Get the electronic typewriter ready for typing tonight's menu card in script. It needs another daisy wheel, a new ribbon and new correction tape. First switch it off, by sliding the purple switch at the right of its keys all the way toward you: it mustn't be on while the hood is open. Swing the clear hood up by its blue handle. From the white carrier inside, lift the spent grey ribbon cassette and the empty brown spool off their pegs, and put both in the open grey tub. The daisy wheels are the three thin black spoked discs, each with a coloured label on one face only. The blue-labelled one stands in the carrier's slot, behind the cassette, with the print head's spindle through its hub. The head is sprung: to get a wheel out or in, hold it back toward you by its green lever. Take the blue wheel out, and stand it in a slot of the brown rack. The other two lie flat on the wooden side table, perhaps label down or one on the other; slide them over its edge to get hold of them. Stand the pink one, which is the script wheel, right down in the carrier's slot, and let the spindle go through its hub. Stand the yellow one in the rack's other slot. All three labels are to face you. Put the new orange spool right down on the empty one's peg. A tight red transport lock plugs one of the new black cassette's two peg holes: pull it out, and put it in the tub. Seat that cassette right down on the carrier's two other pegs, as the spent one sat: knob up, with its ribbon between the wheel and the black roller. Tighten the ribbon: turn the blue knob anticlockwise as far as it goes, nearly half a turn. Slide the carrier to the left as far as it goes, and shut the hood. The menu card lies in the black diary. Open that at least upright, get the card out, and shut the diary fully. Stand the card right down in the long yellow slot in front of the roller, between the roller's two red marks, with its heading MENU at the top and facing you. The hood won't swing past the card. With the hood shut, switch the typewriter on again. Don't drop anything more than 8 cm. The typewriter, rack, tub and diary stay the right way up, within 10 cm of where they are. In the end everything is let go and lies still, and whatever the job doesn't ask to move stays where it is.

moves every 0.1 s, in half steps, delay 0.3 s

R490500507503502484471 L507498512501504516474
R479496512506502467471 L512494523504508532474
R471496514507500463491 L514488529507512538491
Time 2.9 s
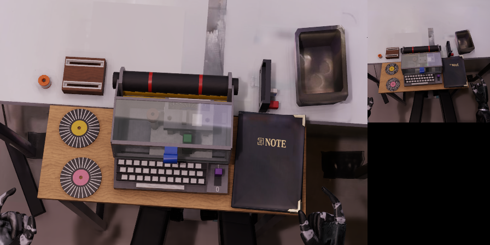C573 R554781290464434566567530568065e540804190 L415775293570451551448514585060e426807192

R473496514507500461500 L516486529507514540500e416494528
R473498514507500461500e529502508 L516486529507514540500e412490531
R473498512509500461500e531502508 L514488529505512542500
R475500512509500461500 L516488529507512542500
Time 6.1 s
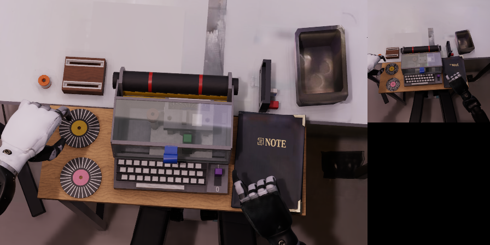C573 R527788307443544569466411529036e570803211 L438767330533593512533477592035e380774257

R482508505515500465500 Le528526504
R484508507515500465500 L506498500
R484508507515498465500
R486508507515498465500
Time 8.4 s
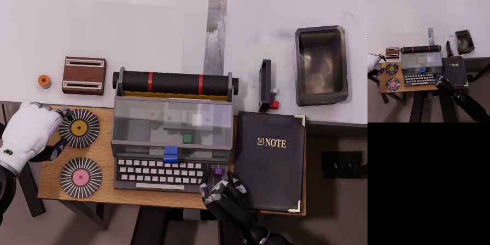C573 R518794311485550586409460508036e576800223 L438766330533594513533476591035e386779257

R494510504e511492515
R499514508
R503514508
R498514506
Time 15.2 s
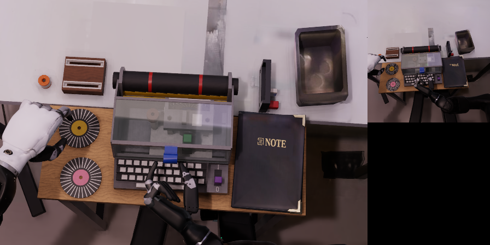C573 R490778311503530595400493506044e569785262 L438766330533594513533476591035e386779257

R501502510e502474528
R501494508
R500496504
hold
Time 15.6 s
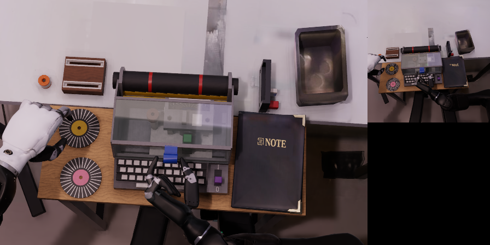C573 R490779314503530595400494506044e570781266 L438766330533594513533476591035e386779257

hold
R504500502500502500462
R504502504500500500462
R504502502500500500487e503484514
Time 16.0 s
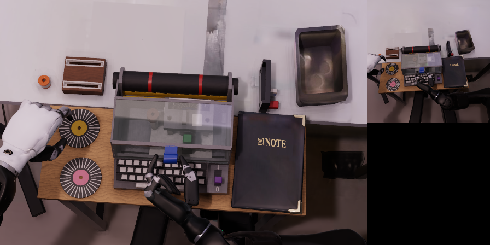C573 R490778314504529596400494506044e570779268 L438766330533594513533476591035e386779257

R504502502500500500487e503486514
R502500502500500500487
hold
hold
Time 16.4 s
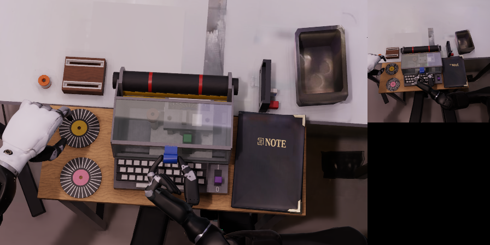C573 R490778314504529596400493506028e570778269 L438766330533594513533476591035e386779257

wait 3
R503466510494500500490
R503428518488500501490
R502402532492502501490
R503390544498502502490e497400570
R502386558500502504490e501382570
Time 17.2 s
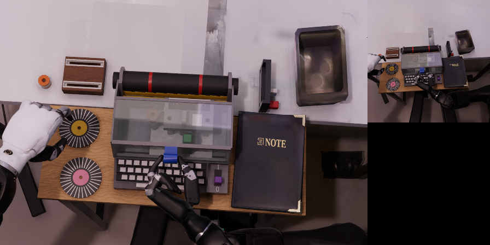C573 R490776315503539592400495505028e571773273 L438766330533594513533476591035e386779257

R506380574504502502490
R506388586504504502490
R509408590500504502490
R506432584496504500490e500402530
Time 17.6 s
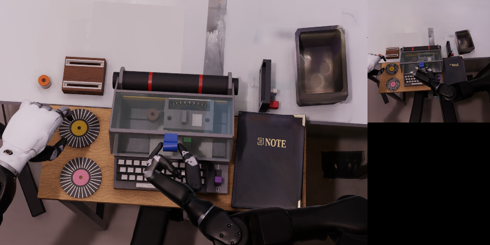C573 R491761322502548588400494505028e572757282 L438766330533594513533476591035e386779257

R506448578494504498490e498406524
R504460560498502496490
R500468558496500496490
R497472566492500499490
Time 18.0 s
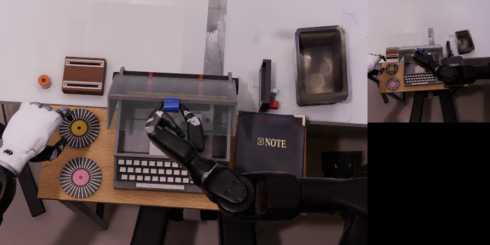C573 R492747338502552585401492507029e572741288 L438766330533594513533476591035e386779257

R498478554
R498484554496500500490e481460509
R497488564492500499490e477456512
R498486554
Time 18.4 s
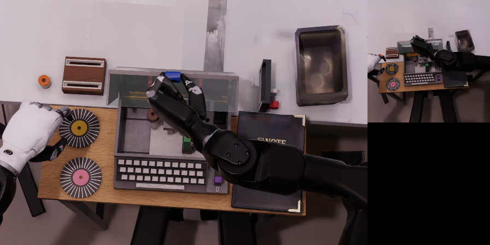C573 R493743349503557582401493508029e571732290 L438766330533594513533476591035e386779257

R496494552496500498490
R496502556492498501490
R498504552492500501490
R496504530e476478506
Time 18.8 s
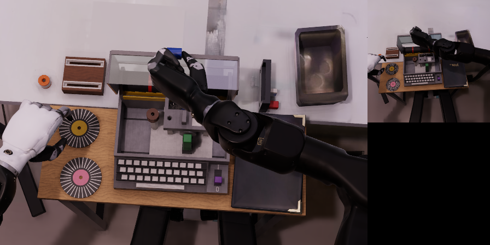C573 R494741361503561579401494509029e567727292 L438766330533594513533476591035e386779257

R494506525e478478506
R494502527498498498490
R494502525
R493504519498500498490
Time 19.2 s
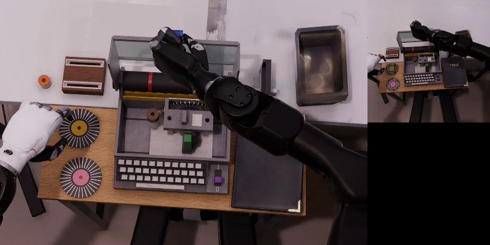C573 R495743369503564576401493509029e563724293 L438766330533594513533476591035e386779257

R493504515
R493504515498498500490
R493504515
R493504513498498500490e480486503
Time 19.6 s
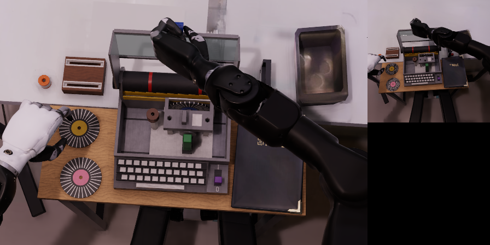C573 R495744373503566575401494510029e560723293 L438766330533594513533476591035e386779257

R493502511e480482503
R490496505
R492496501
R492498499
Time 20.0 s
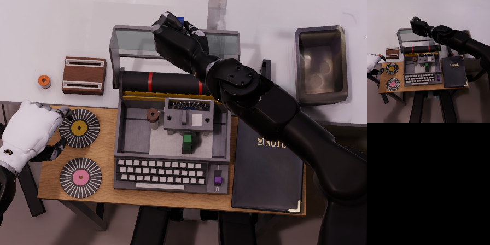C573 R495745376502567574401493509029e557722294 L438766330533594513533476591035e386779257

R492496499
R492496499
R492496499
R494498498
R494498498
R494498498
R494498498
R494498498
R496498498
R496498498
R496498498
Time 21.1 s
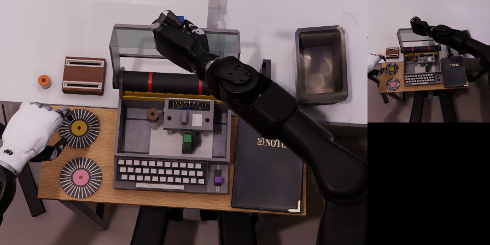C573 R495745376503567574401494510029e556721294 L438766330533594513533476591035e386779257

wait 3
R498498500498500500526
R498498500498500500526
R498500498498500500514
R508510501498502498505
R510512501
R508510501
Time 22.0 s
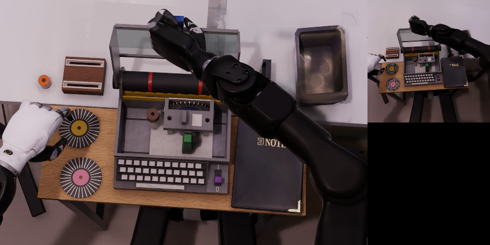C573 R493743376502566575401493508043e556721294 L438766330533594513533476591035e386779257

R506508502
R504504500
hold
R503486484
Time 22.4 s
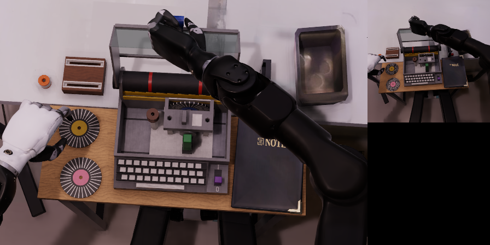C573 R493744376502567574401493508043e556721294 L438766330533594513533476591035e386779257

R506468467
R503458458
R501452458
R500468474
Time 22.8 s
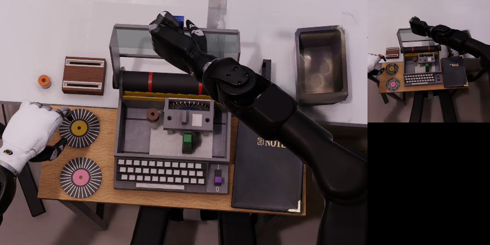C573 R494743373503568574401494510043e558719294 L438766330533594513533476591035e386779257

R501482490
R502494498
hold
hold
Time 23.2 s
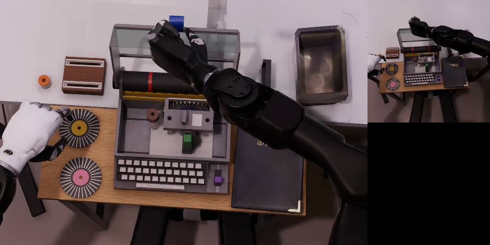C573 R494737368503567574401494509043e562716293 L438766330533594513533476591035e386779257

hold
R502490470502498500487
R502482442506498500487
R502484452506496502500
R507510459506496502500
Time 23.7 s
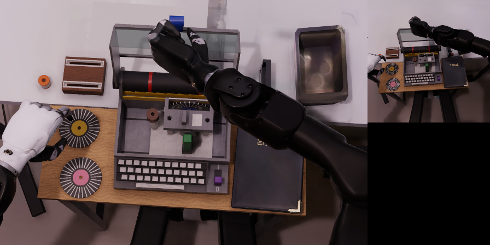C573 R494737366504567574401495509043e564715292 L438766330533594513533476591035e386779257

R513536457508500499500
R512556445506498500500
R507546461
R506550471500500500500
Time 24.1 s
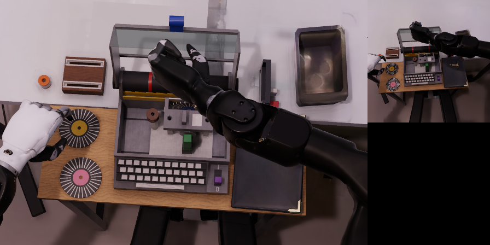C573 R495736356502562578400494507037e569716291 L438766330533594513533476591035e386779257

R504558474504500500500
R499576464504498500500
R500558476
R498560476498500500500
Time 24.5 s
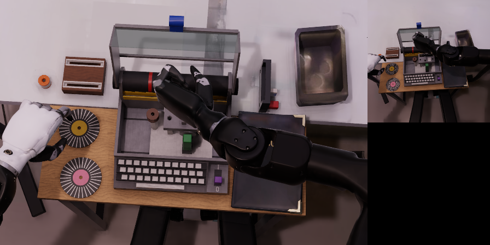C573 R496745349502559581400494507037e573722290 L438766330533594513533476591035e386779257

R500560478504500502500
R500578470502500502500
R502588472502500500500
R500580476502500500500
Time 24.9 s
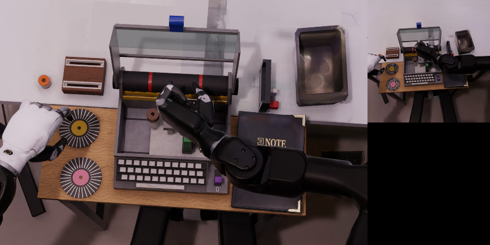C573 R497756345502556583400494507037e574731289 L438766330533594513533476591035e386779257

R502568480
R501556486500502500500e501562484
R499544492e499558484
R497542492
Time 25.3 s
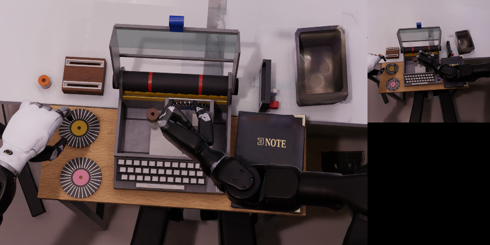C573 R497770340503554584400494507037e574742287 L438766330533594513533476591035e386779257

R496528494
R496520496
R496518498
R496518498e499528490
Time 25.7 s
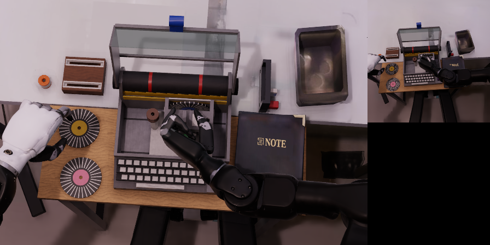C573 R498777339504554584401494509037e574750285 L438766330533594513533476591035e386779257

R496518498e499530488
R498522496
R498522496
R496512498
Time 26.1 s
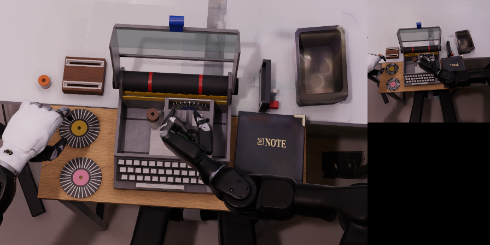C573 R498779340504554584401494508037e574753284 L438766330533594513533476591035e386779257

R496506498
R494500498
R494500498
R496500498
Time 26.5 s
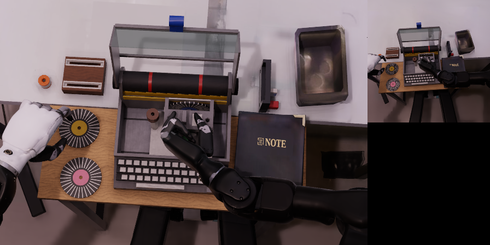C573 R498781340504554584401494509037e573755283 L438766330533594513533476591035e386779257

R496500498
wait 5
R500500500502500502466
R500500500500500502466
hold
hold
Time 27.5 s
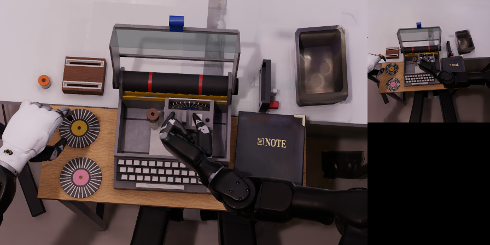C573 R497781339503553585401493508009e573756283 L438766330533594513533476591035e386779257

hold
hold
hold
hold
